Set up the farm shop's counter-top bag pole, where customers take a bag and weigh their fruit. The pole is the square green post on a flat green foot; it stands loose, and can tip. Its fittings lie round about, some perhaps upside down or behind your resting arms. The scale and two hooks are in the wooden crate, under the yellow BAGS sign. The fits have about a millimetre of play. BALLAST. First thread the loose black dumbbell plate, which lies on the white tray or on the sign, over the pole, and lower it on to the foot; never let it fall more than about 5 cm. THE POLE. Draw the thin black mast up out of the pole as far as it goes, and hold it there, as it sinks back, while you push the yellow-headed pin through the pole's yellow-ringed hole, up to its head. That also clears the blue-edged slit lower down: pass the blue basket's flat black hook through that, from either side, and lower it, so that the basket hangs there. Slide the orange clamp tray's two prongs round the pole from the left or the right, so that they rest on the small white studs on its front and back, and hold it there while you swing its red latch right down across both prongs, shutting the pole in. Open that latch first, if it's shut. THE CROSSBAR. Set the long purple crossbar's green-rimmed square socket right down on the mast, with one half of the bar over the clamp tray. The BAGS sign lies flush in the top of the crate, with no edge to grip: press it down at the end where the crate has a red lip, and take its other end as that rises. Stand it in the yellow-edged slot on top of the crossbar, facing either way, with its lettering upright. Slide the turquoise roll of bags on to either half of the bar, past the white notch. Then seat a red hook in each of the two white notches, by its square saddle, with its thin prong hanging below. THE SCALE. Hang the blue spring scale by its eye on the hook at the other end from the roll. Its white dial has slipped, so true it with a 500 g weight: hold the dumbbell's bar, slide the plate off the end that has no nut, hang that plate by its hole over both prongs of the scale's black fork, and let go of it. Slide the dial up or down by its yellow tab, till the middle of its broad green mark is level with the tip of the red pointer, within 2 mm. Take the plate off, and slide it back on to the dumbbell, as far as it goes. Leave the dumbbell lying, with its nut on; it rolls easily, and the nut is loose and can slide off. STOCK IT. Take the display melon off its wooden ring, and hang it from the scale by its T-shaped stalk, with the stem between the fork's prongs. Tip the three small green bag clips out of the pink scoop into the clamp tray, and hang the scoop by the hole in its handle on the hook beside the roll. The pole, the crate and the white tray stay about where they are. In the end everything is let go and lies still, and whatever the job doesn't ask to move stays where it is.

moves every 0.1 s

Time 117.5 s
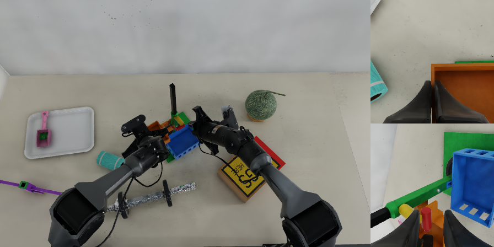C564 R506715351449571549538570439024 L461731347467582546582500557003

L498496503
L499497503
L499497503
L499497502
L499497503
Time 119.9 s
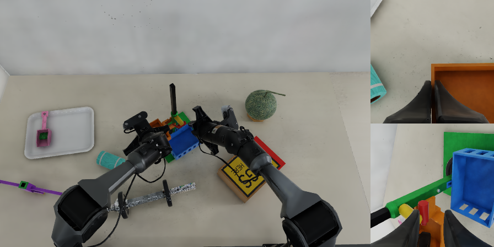C564 R506715351449571549538570439024 L462731349466583545582503558003

L512499506
L511499506
L512499507
L513499508
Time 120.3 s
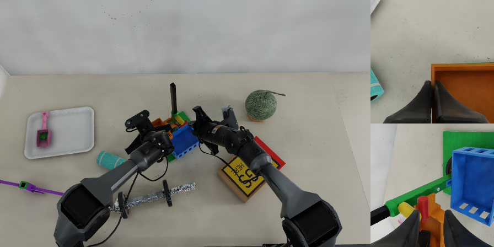C564 R506715351449571549538570439024 L463730350465583544581503558003

L512499507
L513499507
L514500507
L513500507502501498498
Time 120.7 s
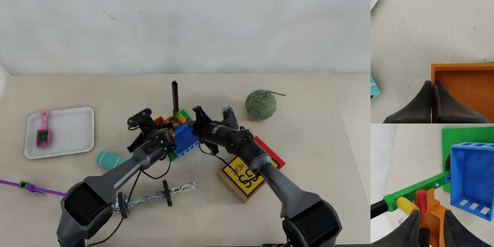C564 R506715351449571549538570439024 L465730351465582544581503558003

L512502506502502498498
L510504504502501498498
L508506503
L508508503
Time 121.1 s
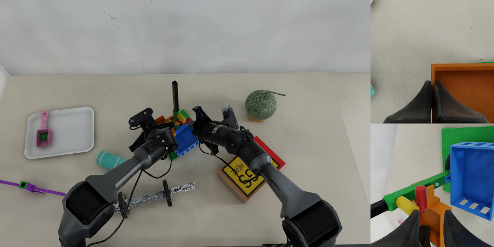C564 R506715351449571549538570439024 L466731352466583545581501559003

L507509503
L506510502
L504509501
L503508500
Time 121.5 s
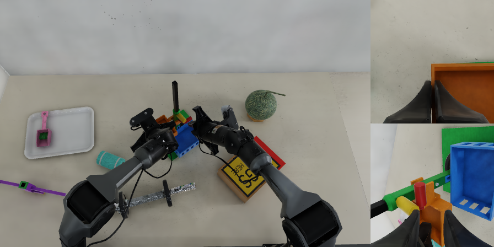C564 R506715351449571549538570439024 L467731353468583546581499559003

L502508500
L502507500
L501508500
L501507499
